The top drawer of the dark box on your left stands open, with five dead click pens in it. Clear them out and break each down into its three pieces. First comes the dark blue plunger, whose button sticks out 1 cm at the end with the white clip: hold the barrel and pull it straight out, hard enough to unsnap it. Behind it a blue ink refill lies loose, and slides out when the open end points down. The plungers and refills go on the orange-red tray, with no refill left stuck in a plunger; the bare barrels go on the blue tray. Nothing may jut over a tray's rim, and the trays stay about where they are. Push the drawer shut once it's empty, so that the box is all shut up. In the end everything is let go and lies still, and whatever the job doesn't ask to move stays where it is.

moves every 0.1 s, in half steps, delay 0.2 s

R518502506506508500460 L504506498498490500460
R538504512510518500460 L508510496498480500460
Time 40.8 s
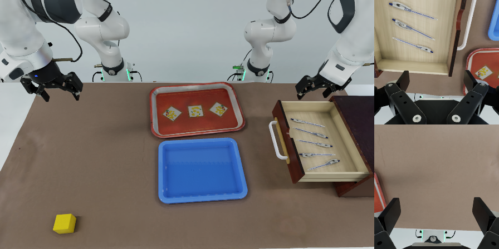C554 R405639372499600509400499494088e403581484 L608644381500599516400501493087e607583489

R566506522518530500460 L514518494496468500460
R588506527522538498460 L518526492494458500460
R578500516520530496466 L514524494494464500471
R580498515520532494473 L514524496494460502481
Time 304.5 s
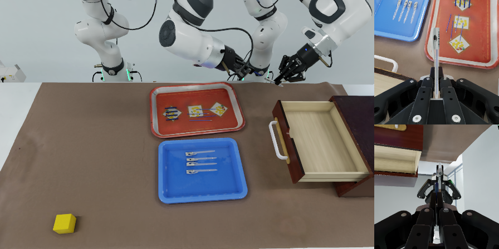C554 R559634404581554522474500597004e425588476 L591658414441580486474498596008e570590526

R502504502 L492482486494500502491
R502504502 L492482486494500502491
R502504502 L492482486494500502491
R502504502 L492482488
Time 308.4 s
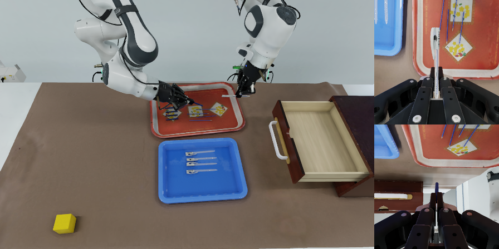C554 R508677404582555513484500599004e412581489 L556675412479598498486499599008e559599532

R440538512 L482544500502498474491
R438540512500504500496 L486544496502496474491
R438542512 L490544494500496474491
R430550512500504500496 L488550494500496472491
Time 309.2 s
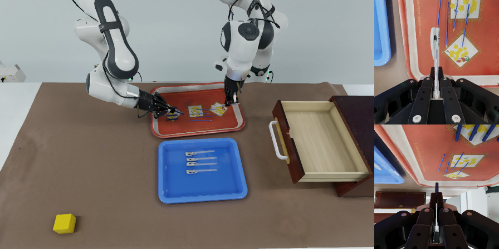C554 R489691405583556510488500599004e410581488 L547689412498600501489499599008e554603530

R472556502 L502532494498496478491
R484558500 L504530494498496480491
R494554498 L508526494498496480491
R500554498 L510528494498496480491
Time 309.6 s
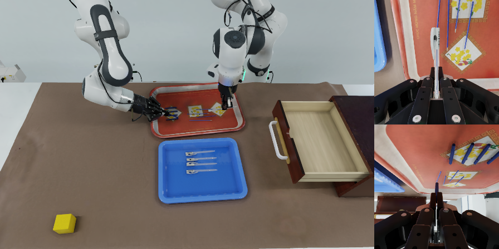C554 R483698406583555509489500599004e409581486 L545695412505600502490498600008e552604528

R500552496 L510526494498494480491
R498548492 L512524494498494482491
R500536492 L514516492496494482491
R500524490 L516516492496494482491
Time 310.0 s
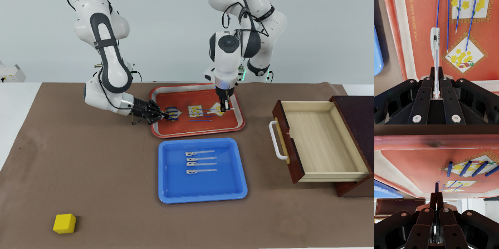C554 R482704407583554509489500599004e410583482 L544698412509600503491498600008e550605527

R502516488 L516518492496494482491
R502512488 L516522494496496480491
R502512486 L516524492496496480491
R502512486 L516522492494496480491
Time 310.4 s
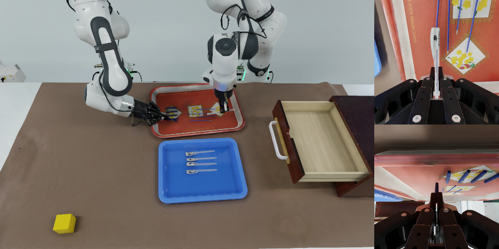C554 R482707407583554510489499599004e410583480 L544700412511599504491497600008e549606526

R502512486 L516516492494494482491
R502512488 L518510492494494484491
R502512488 L518506492496494486491
R504510488 L516504492496494486491
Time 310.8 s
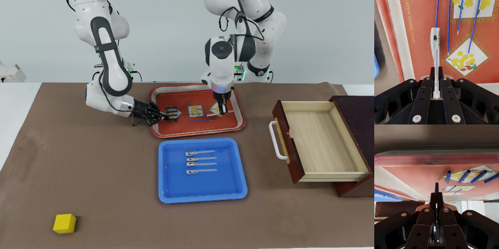C554 R482707407583555509489499599004e410583480 L544703412515599504492498600008e548607525

R504510490 L516504492496494486491
R504510490 L516504494496494486491
R504510490 L516506494496494488491
R504510490 L516506496496494488491
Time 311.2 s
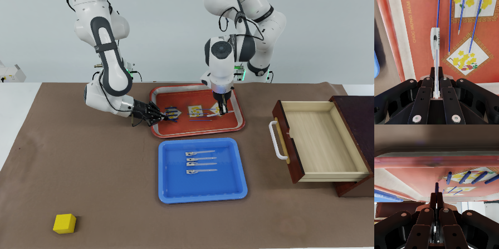C554 R482707407583555509489499599004e410583480 L544703412515599503492498600008e548607525

R504510490 L516506496496494488491
R504508490 L514506496496494488491
R504506494 L514506496496494488491
R504504496 L514506496496494488491
R502504500 L514506496496494488491
L514506496496494488491
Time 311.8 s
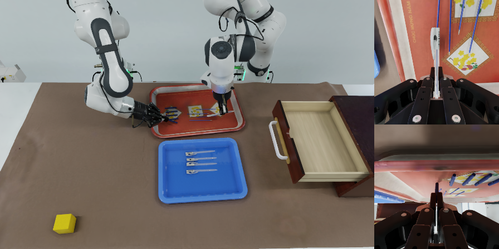C554 R482708405583555509490499599004e410584478 L544703412515599503492498600008e548608525

L514506496496494488491
L512504496496496490491
L508500496498498492491
L504498498
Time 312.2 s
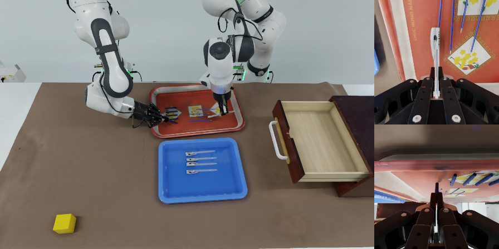C554 R482708405583555509490500599004e410584478 L545704412518598502490500600008e546609526

hold
hold
hold
hold
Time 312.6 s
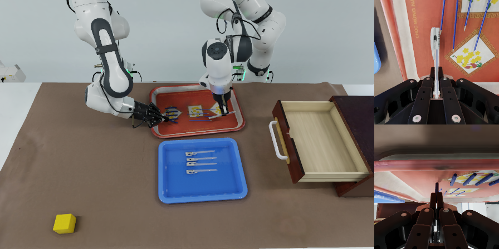C554 R482708405583555509490500599004e410584478 L546704411521598501490501599008e545611527

hold
hold
hold
hold
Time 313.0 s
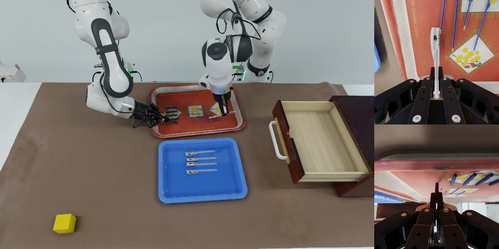C554 R482708405583555509490500599004e410584478 L546704411521598502489501599008e545611526

R498504500500500502516 L496496500502500492491
R498504500500500502516 L490494500502500482491
R498502500500500502516 L480488498504500466491
R500498502500498500505 L474484494504500456491
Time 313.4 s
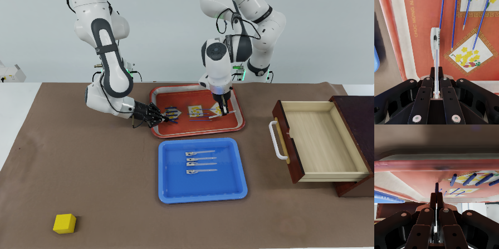C554 R482708405583555509490500599010e410584478 L546703412523597503489500599008e544612526

R490476500 L472482488502502448491
R478456496 L472482484502502444491
R462430494 L474482482502502446491
R446408496 L476480482502502448491
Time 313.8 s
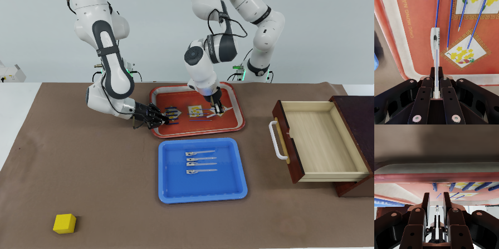C554 R482710405582556509490499599020e410584477 L542701413543590507489498599008e540617523

R452412504 L482484482500502464491
R448402510 L486488482498504474491
R446400516 L492490484498504480491
R456416522 L494490488500504488491
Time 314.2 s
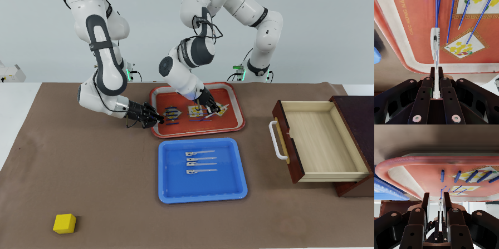C554 R477703402583556508490502599020e408583481 L539698412564577508488499599008e534626518

R450412522 L498488490500502494491
R446408524 L504486490
R454422526506500500500 L504488492
R450414526 L516482494498504504491
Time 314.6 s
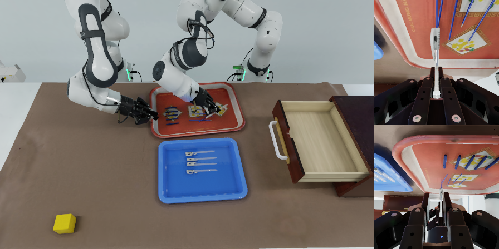C554 R471694400583556507490502599020e406581487 L539697412569571508488500599008e532630516

R446408526 L526474496498504508491
R456422528506498502500 L524474498498504508491e516470518
R468438528506498502500 L542468504500506512491
R482456528506498502500 L554464508500508518491
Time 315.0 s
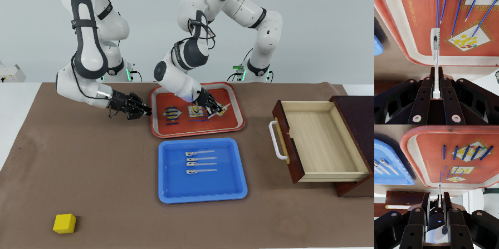C554 R465686400583555507490502600020e405579492 L542696411570571509487501599008e532629516

R490470528506498502500 L562462514502510522491
R490474528506498500500 L562466518502510524491
R490476528506498500500 L552474520504510524491
R490476528506498500500 L534490518506510520491
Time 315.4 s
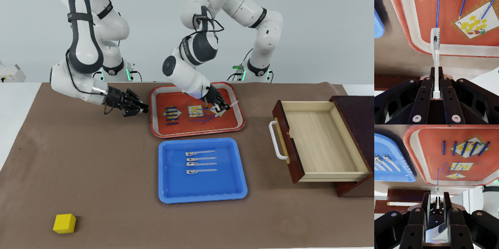C554 R463682400583556506491503600020e405579495 L550690410569572508486503599008e533627519

R490476528506498500500 L526496516506510520491
R490476528506498500500 L522498512506510518491
R490476528506498500500 L522496510504510518491
R490476524506498502500 L520496510504510516491
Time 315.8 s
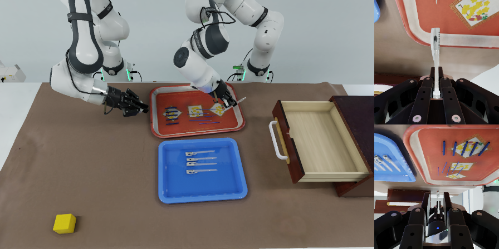C554 R463682400583556507490502600020e404579495 L556686411565575507485503599008e536624522

R494480520 L516498512504510516491
R498488514 L516498512506510516491
R500496512 L516500510506510516491e538444514
R500502510 L514500510506510516491
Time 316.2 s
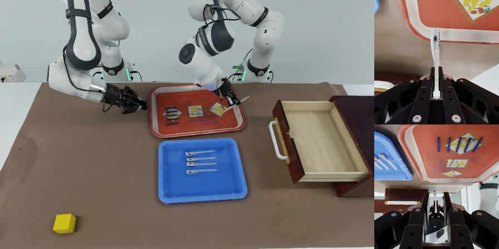C554 R462679402583556509490500599020e404579497 L559684412564577507485504599008e537622524

R500502510 L508504508506510516491
R500502508 L502508508506510516491
R500500508 L500510508506510514491
R500500508 L498510508506510514491
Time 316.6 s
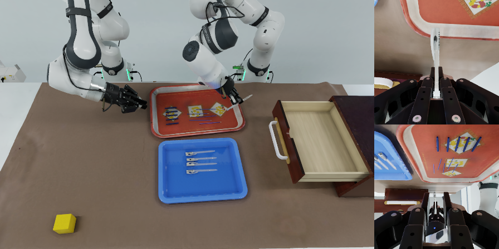C554 R462679402583556509490500599020e404578498 L561683412563577507485504599008e538621525

R500500508 L498510508506510514491
R500500508 L498510508506510514491
R500500508 L498510508506510514491
R500500506 L498510508506510514491
R500498504 L498510506506510514491
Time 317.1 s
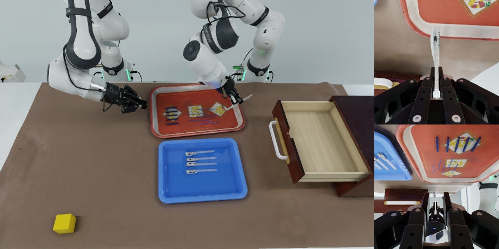C554 R461679403583556509489500599020e404578498 L561683412563578507485503599008e538620525

R502498502 L498508508506508512491
L498506508506506510491
L496506504504504508491
L496504502504502506491
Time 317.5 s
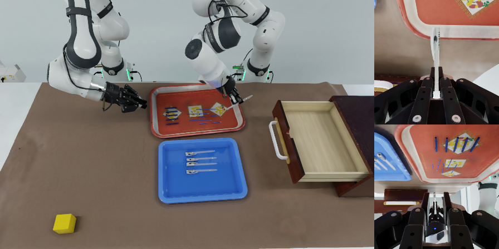C554 R461679403582556509489500599020e404578499 L562684412561579506488502599008e540618526

L498504502502502506491
L498504502502502506491
L498504502502502506491
L498504502502502506491
L496502500502502506491
L496502502502502506491
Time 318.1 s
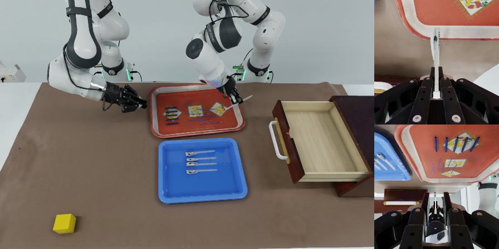C554 R462679403582556509489499599020e404578499 L562684413560580506489502599008e540617526

hold
hold
hold
hold
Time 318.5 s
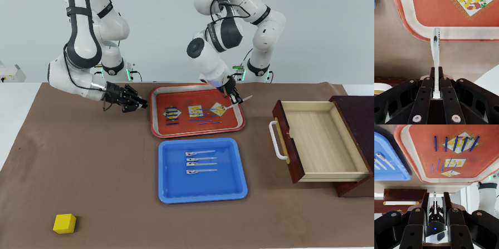C554 R462679403582556509489499599020e404578499 L561684413559580506489501599008e541616526

hold
hold
hold
hold
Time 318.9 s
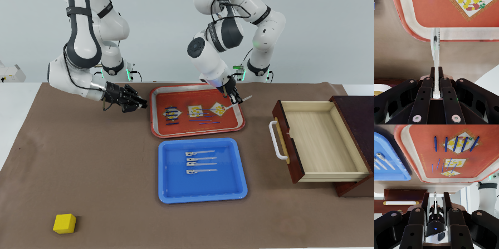C554 R462679403582556509489499599020e404578499 L561684413558581506489501599008e542615526

hold
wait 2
L488504474500500504491
L474510450500502512491
L460514426500502518491
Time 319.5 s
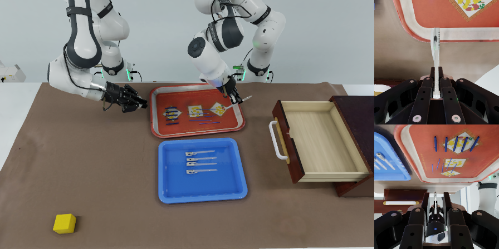C554 R462679403582556509489499599020e404578499 L561684413558581506490500599008e542615526

L449520410500500522491
L439522402502498526491
L448518422502498522491
L446518422502498522491
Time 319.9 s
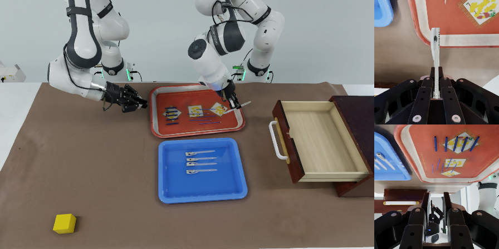C554 R462679403582556509489499599020e404578499 L558685404554584503492502600008e542613520

L440520422502500524491
L435522414502500526491e505498408
L446520428502500522491
L448520424502498522491
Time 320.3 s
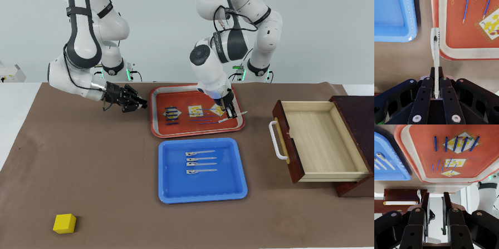C554 R462679403582556509489499599020e404578499 L553687395547588502492502600008e542612511

L445520420502498524491
L439522412502500526491
L450520428502500520491
L450522426502500522491
